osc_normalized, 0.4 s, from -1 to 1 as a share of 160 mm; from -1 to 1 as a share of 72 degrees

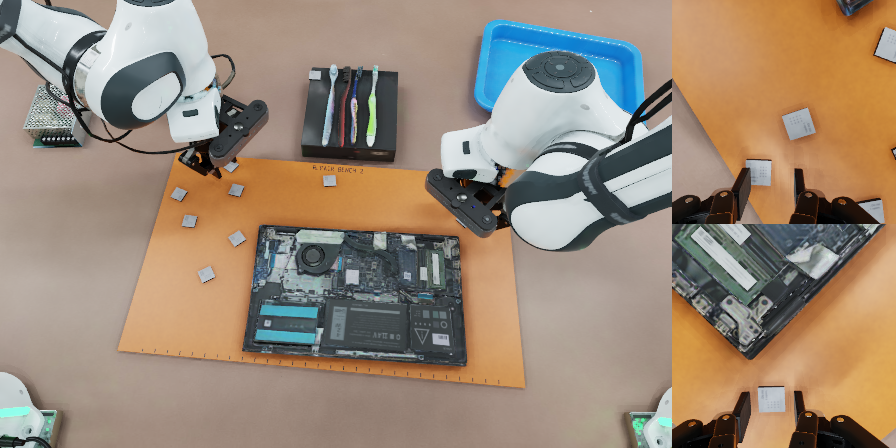R 345 -221 17, 1 0 -100, 73 69 1, 40. L 442 228 25, -2 0 -100, -84 55 2, 39. Camera -8 8 709, 43 1 -90, 2 -100 0

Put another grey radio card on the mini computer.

[0.002, 0.002, 0.001, 0.000, 0.000, 0.000, 0.10, 0.000, -0.001, -0.022, 0.001, 0.002, -0.001, 0.09]
